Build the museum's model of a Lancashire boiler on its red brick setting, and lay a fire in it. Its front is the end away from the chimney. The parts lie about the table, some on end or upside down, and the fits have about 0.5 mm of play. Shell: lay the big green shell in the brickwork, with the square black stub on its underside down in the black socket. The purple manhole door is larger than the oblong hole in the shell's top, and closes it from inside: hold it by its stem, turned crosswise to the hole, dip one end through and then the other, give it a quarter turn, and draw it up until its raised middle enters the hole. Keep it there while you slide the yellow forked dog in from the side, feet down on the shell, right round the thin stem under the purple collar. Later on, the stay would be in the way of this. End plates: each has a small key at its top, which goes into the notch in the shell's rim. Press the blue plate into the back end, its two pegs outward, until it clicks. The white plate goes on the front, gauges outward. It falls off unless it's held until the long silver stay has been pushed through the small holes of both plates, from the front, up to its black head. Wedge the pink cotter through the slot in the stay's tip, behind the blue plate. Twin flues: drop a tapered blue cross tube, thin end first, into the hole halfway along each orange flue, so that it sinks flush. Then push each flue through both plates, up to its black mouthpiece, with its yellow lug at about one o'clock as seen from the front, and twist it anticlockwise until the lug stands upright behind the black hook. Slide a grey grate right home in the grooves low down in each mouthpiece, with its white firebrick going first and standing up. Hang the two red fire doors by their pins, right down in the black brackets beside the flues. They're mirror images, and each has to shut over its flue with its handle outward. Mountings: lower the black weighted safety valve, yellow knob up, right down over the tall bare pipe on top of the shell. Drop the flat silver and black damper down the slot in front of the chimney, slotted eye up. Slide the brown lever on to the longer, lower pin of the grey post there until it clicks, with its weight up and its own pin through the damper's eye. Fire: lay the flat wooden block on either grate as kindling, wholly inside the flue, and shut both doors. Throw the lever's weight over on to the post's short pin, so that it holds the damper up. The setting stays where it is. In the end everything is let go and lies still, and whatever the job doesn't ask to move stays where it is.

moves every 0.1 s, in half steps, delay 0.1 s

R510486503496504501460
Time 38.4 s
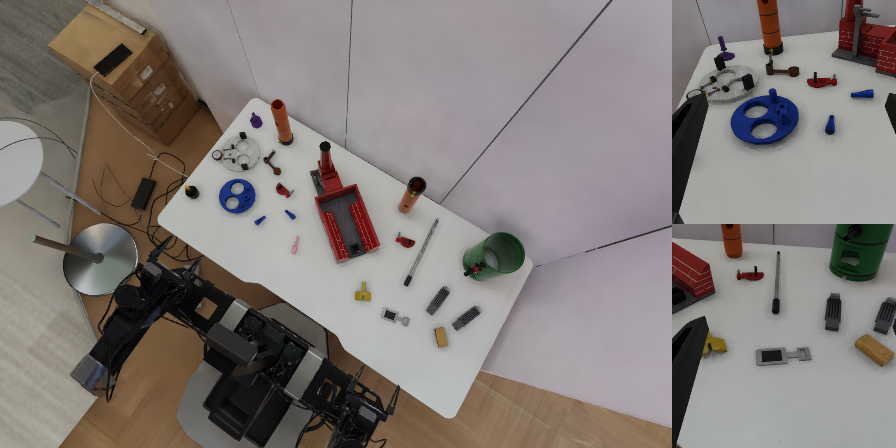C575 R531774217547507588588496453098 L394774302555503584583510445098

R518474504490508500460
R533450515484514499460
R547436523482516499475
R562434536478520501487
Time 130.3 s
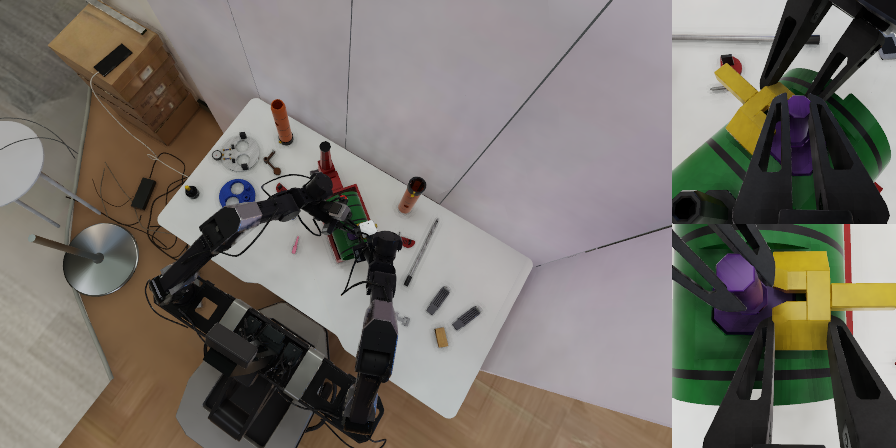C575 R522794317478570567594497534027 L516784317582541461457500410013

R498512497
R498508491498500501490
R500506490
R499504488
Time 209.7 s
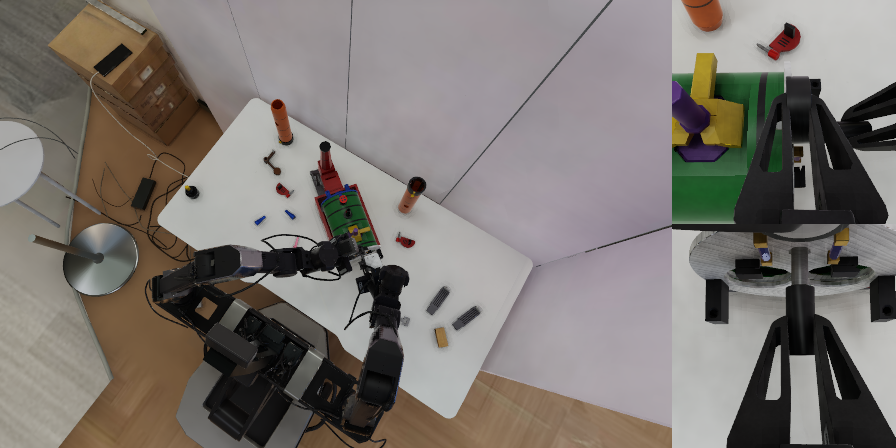C575 R524799295474570566594502534015 L520787304582549530534502406012

R497500510 L497502510
R497500512 L497502510
R497500510 L497500510
R496500511 L497500510
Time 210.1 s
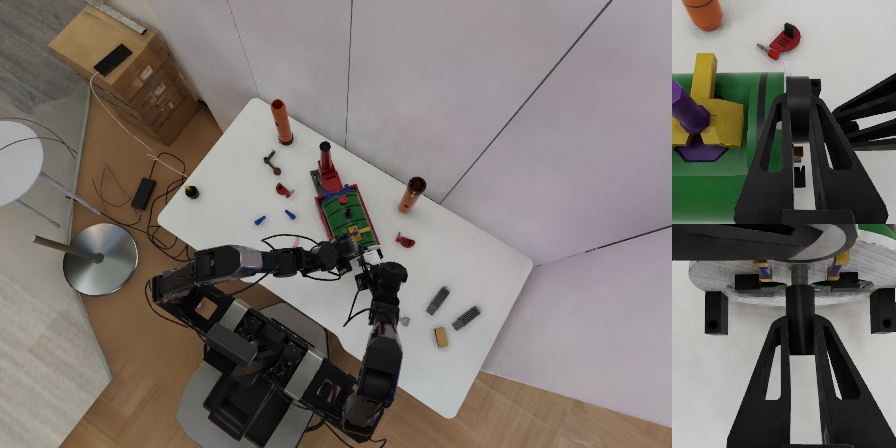C575 R523799297474570566594502534015 L520787304582549530534502406012

R494500512 L497500510
R496500511 L497502510
R497500510 L497502510
R496500511 L497500510
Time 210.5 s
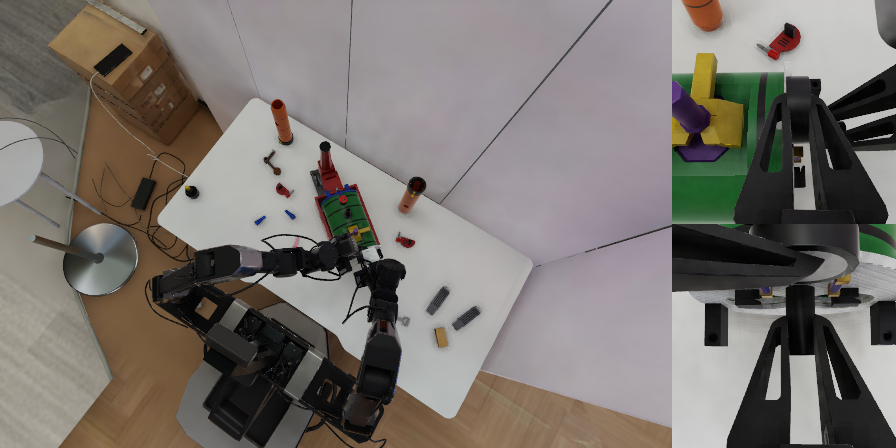C575 R522799299474570566594502534015 L520787304582549530534502406012

R497500510 L497500510
R498498507 L497500510
R498496507 L499502508
R498498507 L497502510
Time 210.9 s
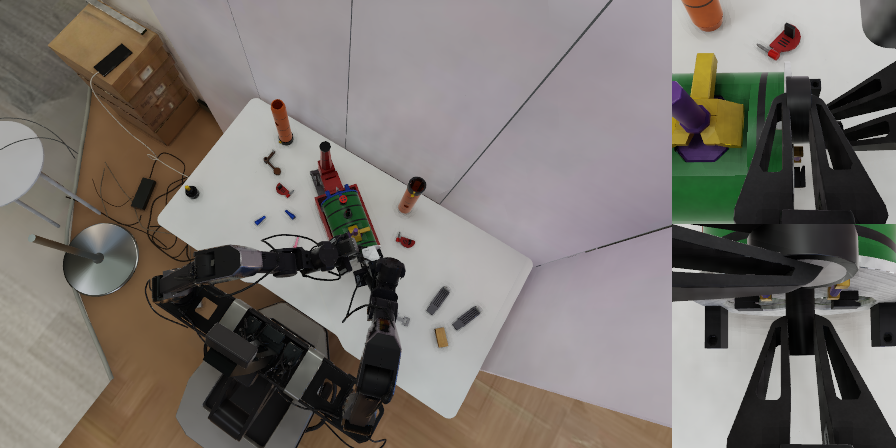C575 R522799299475571566594503533015 L520787304582549530534502406012

R498498507 L497500510
R498498507 L499500508
R498496507 L497500510
R498498507 L497500510
R498498507 L497500510
R497496510 L499500506500498500520
R496498511 L500500503500500500520
R497498510 L500500500498500501516
R497496510 L503500488
R497498510 L503500488
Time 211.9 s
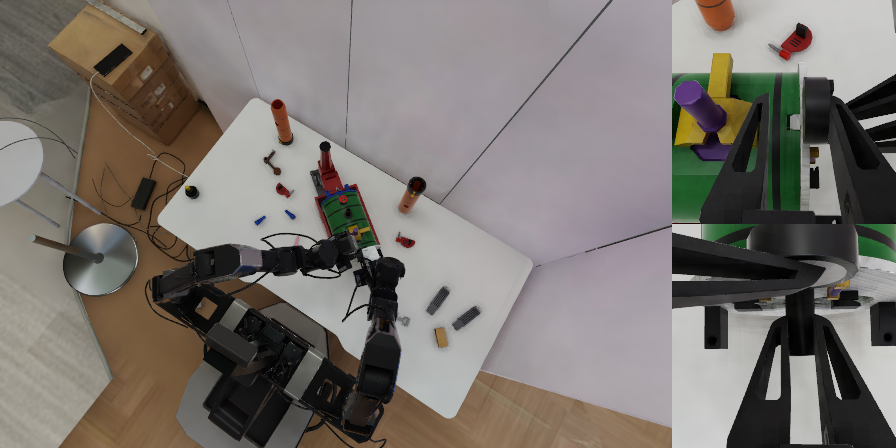C575 R522799299475571566594503533015 L520787306581549533536504407031

R497496510 L503500488
R497496510 L503502488
R497498510 L503502488
R497498510 L503500488
R497496510 L503500490
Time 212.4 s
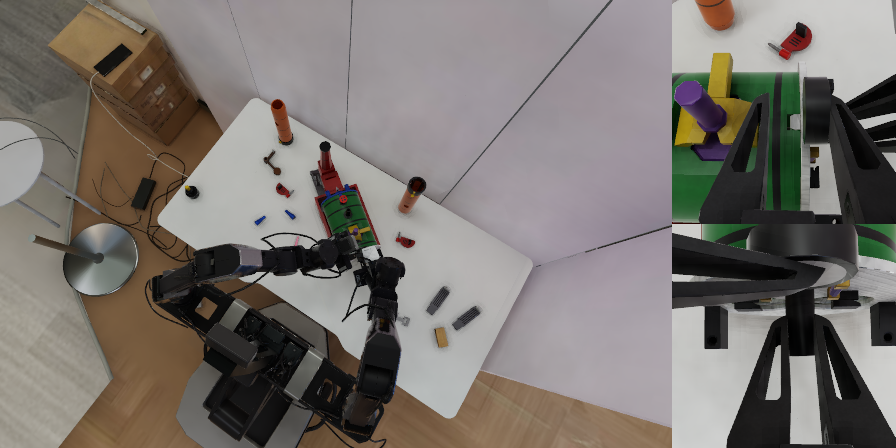C575 R522799299475571566594503533015 L519787306581550532535503407031

R497496510 L503500490
R497496510 L502498493
R496496508 L502498496
R497496510
R497496510
R497496510
R497496510
R496496508 L488488494503502500514
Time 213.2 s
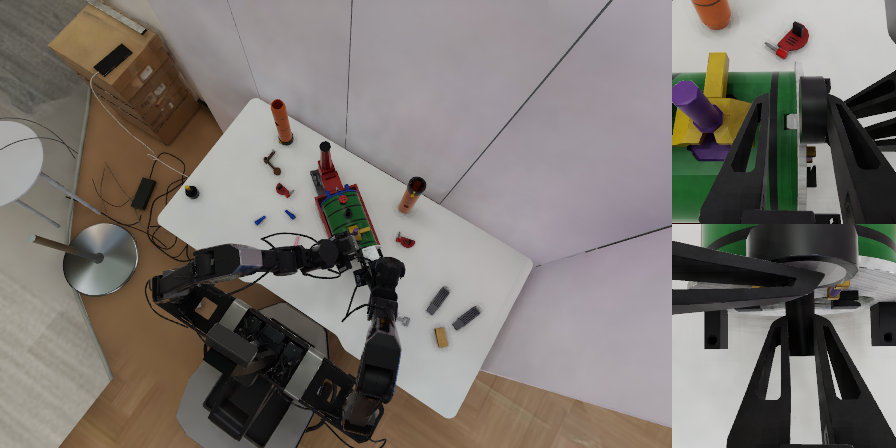C575 R522799299475571566594503533015 L520787306581550532535503406031

R497496510 L476478491504502502514
R497496510 L456480488516510515509
R497496510 L445486483528520524500
R497496510 L440502482535526534500
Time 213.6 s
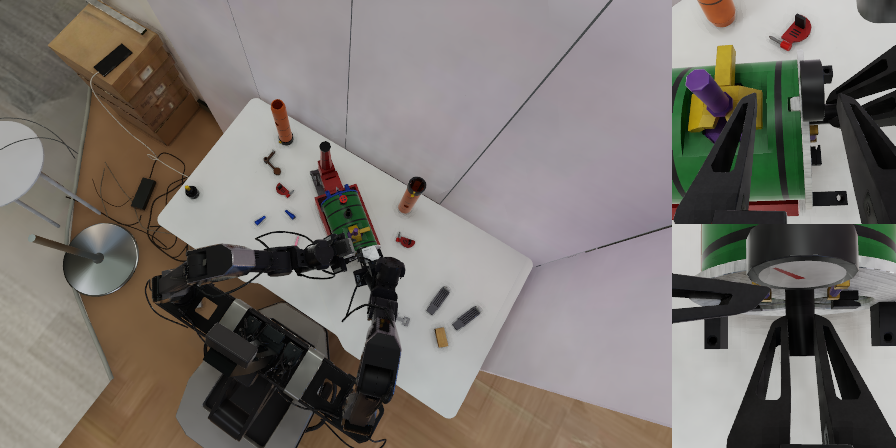C575 R522799299475571566594503533015 L515785304579552531529512405045

R497496510 L437516485540530540500
R497496510 L438524486541534542500
R497496510 L439528488538536542500
R497496510 L439530488535538541500
